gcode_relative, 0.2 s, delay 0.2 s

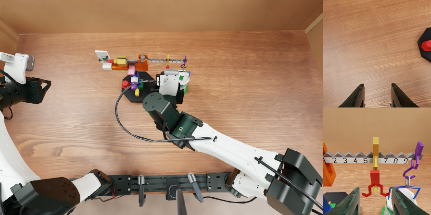R 354 2 242, 96 -6 -26, -6 -100 1, 32. L 323 400 280, 65 -12 -75, -18 -98 0, 28. Camera 61 25 785, 32 0 -95, -2 -100 -1

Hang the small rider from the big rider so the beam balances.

T1 G91 G1 X0.0 Y0.0 Z0.0 A0.0 B0.0 C0.0 S33.4
T2 G91 G1 X0.0 Y0.0 Z0.0 A0.0 B0.0 C0.0 S27.9
